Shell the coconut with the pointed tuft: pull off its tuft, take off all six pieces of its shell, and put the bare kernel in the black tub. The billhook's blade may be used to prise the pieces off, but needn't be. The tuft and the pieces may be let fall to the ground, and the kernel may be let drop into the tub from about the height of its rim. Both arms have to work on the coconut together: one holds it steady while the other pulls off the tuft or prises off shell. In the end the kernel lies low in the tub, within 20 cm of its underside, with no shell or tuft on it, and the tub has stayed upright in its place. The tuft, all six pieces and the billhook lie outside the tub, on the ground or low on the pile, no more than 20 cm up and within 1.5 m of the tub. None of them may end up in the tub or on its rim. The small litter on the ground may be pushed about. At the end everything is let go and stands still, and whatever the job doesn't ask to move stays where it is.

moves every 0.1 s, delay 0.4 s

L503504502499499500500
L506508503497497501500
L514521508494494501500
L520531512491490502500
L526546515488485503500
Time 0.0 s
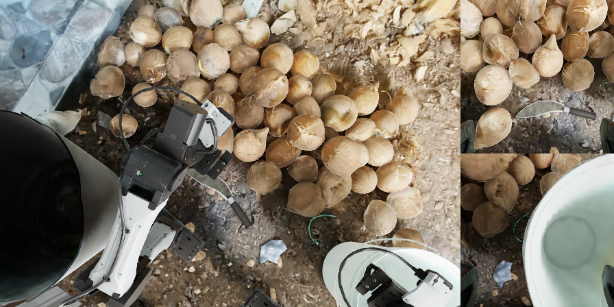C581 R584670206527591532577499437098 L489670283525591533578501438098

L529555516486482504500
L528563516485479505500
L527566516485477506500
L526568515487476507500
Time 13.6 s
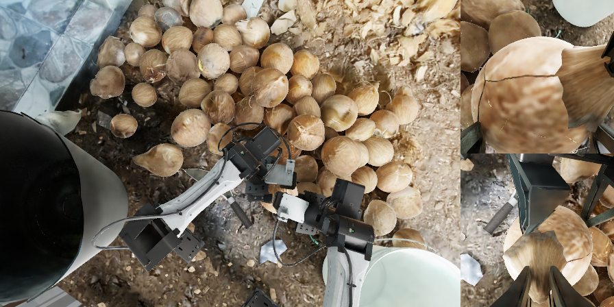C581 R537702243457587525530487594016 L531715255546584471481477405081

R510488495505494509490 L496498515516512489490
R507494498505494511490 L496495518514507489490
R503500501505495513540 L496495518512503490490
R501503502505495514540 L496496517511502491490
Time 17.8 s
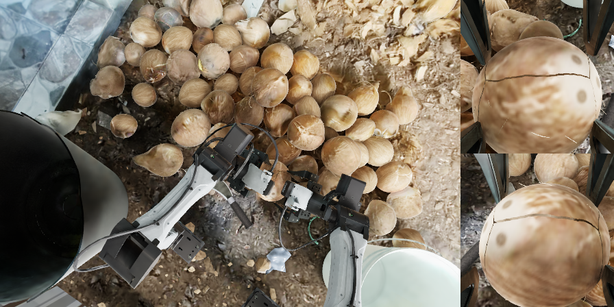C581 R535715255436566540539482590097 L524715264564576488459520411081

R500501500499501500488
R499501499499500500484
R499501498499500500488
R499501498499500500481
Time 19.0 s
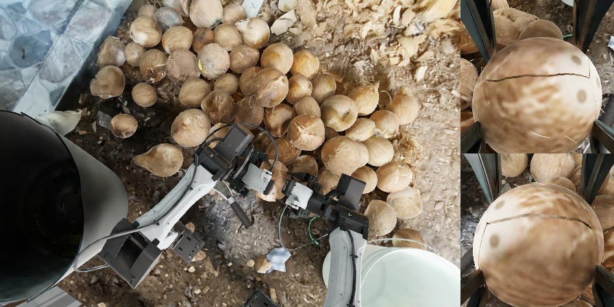C581 R535715256436565541541483590081 L524715264563576487460519410081

L501498500
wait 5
L501499500499499499490
L501499500497497500490
L501499500492491501490
R501499500 L501499500486486502490
R501499499 L501499500481480503490
R501499499 L501499500477475505490
L501499501472470506490
R500498500 L500498502468465507490
R501496500502498499490 L500497503464460507490
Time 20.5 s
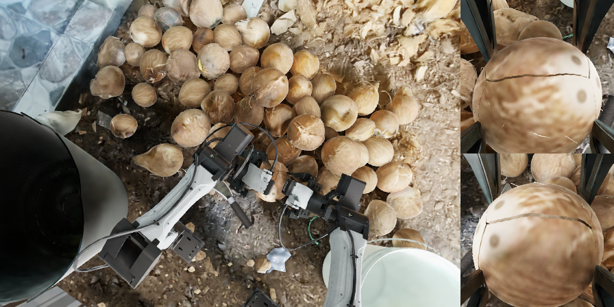C581 R536715256436565541541484590081 L524715264564576487461517410081

R501495499503498499490 L500496504462458508490
R502492494502497500490 L501494506468462506490
R504489490 L502492507471465505490
R508486485 L502492508472465504490
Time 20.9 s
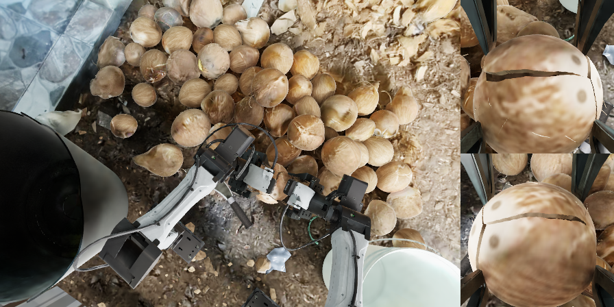C581 R537715256437566541543485589081 L524716262562577485470506405081

R510484483500499501490 L500493512474465506490
R520478495507501498490 L495500505472468508490
R525474499509502496490 L493505501471471510490
R523474503511503495518 L493506501472471510490
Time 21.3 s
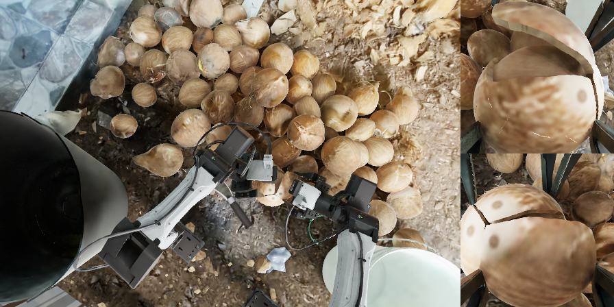C581 R538713252436567537541489591081 L526715262564575484501478403081

R520476506512503494518 L492508503473471510490
R515479508511503494513 L492509503473471510490
R512480508511504494500 L491509504473472510490
R509482509510504493500 L490511503474473511490
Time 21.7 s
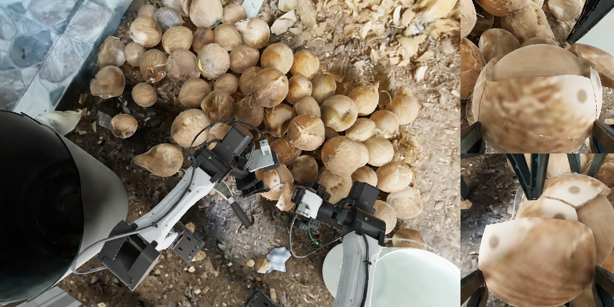C581 R541711248434567535540492591085 L526713263566574484525458413081

R506485508509505494500 L490512502475474511490
R502493509507506495500 L491512502479478510490
R496499511505505496500 L490513502482481510490
R492502512503505496500 L490513502486485509490
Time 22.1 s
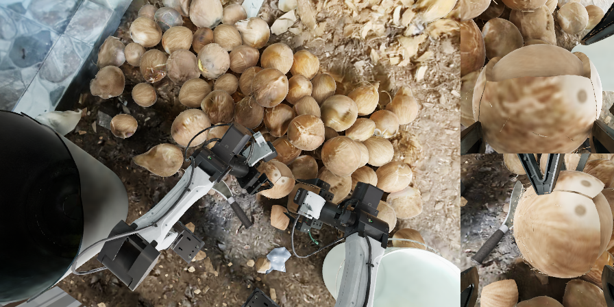C581 R542710249436566538540486591097 L527712264567573483544444430081

R493502514503506496500 L490514502489488508490
R495501513503506497500 L490514502491490508490
R494501511502506498500 L491513500491493507490
R496499506501505498500 L493512497491494506490
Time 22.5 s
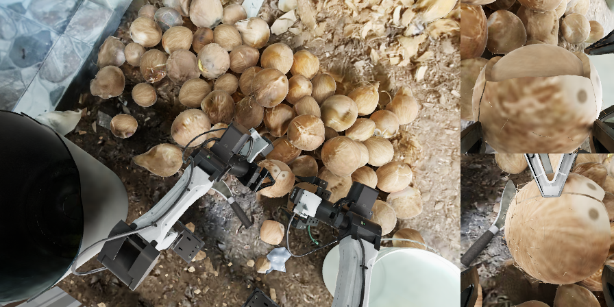C581 R539712252438566542541482590097 L527712264567572482553437443081

R499496503501504498500 L495510495491496504490
R502493502501503498500 L498509494492496503490
R502493502502503498500 L498509494492497503490
R502493502502502498500 L498509494492497503490
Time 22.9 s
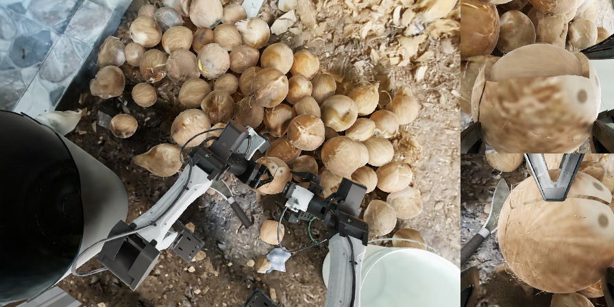C581 R537716256440566545543479588097 L525713267565575485559439447081

R502493502502502498500 L497508496494498503490
R502491502503502499500 L497506497496498502490
R502491502503501499500 L497506498498499502490
R502492502503501499500 L497506498
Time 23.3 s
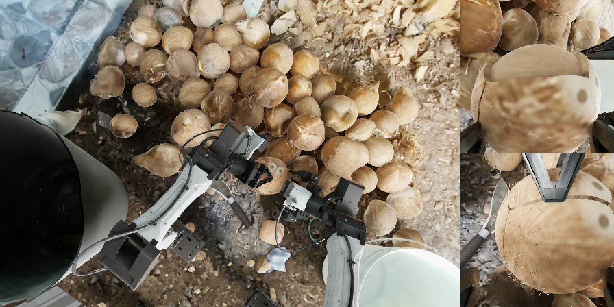C581 R536717256441567544544481588098 L524714266564575484561437451081

R503495502 L497506499
R503497502 L497506501
R503498501 L497505502
R503499501 L497504502
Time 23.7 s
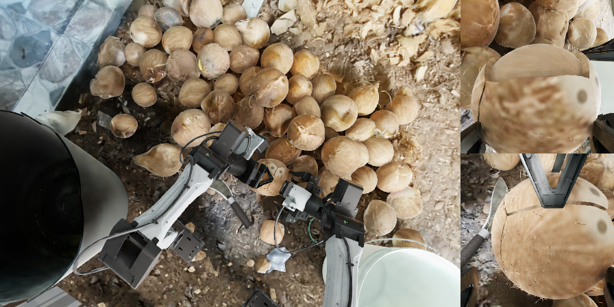C581 R536716256442568545544480587098 L525714265565574482561435454081

R503499501 L498503502
R502499501 L499502501
R502499501
hold
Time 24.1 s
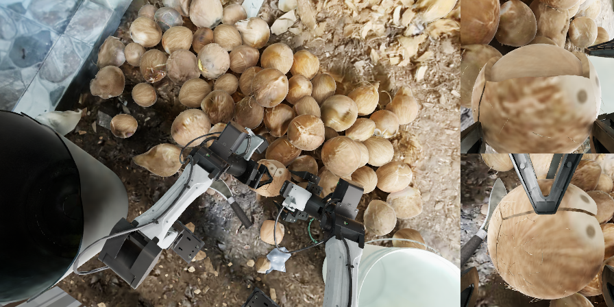C581 R536715256442567546544478587098 L524715265564574482561436454081

hold
hold
hold
R499501504500499501500
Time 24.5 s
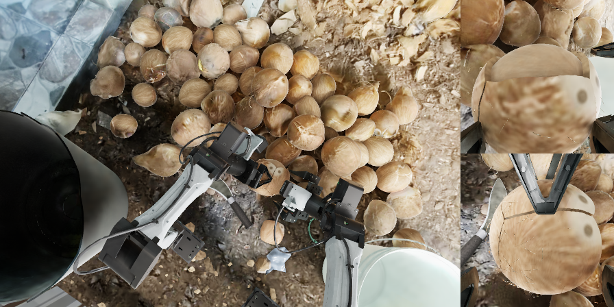C581 R536715256442567546544478587098 L524715266563575483563437454081

R497504507499498502500
R496506510498498502500
R495509512497497503500
R492513510496497503500
R490513508496498503500
R492510505497498503500
R495507505498499502500
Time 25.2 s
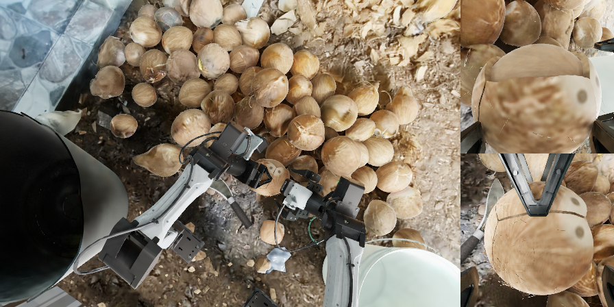C581 R536715258442567547544478587098 L524715266563575483563437454081

R496507505
R496507505
R496507504
R496507503
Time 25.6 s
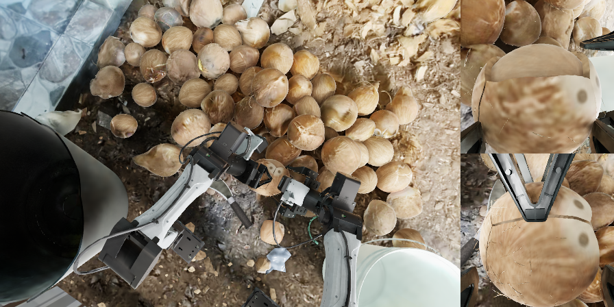C581 R535716259441567545543480588098 L524715266563575483563437454081

R497506503
R498502502
R499500502500499501487
R499499501500500500487
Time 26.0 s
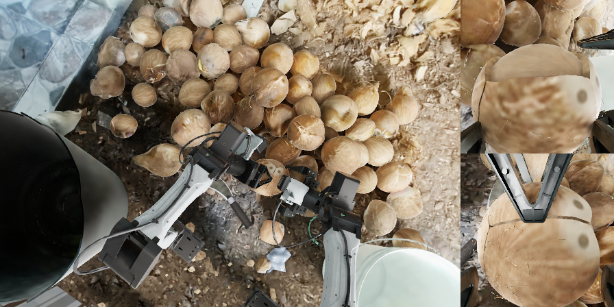C581 R534717259441567544543481588098 L524715266563575483563437454081

R499500500500500500484
R501499501501500500490
R501499500501500500482
R501499500501500500483
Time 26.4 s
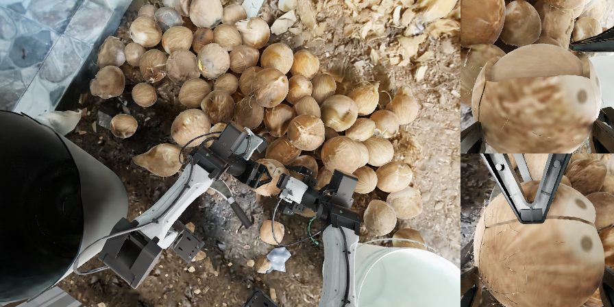C581 R534718260440567543543482589089 L524715266563576483563437454081

R501499500501500500484
hold
hold
hold
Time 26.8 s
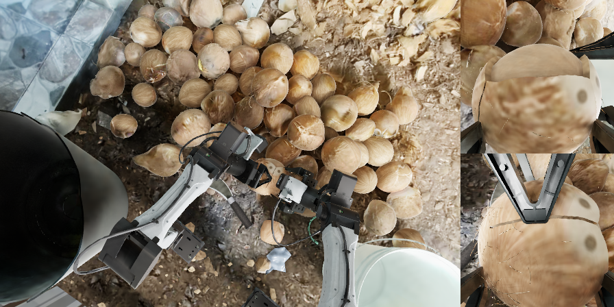C581 R533718260439567543543483589083 L524716266563576483563438454081

R502498499
R502497499
R502496498
R502496498
R502496498 L500499499497498500490
R501495498 L500499499495496500490
R501495498 L500499499490490501490
R502496498 L500499499485484503490
R502495498 L501499499480479504490
R501495500 L501498500476473505490
R501495501 L500498502472468506490
R502495502 L499498503469463507490
R502494501 L500497504467461507490
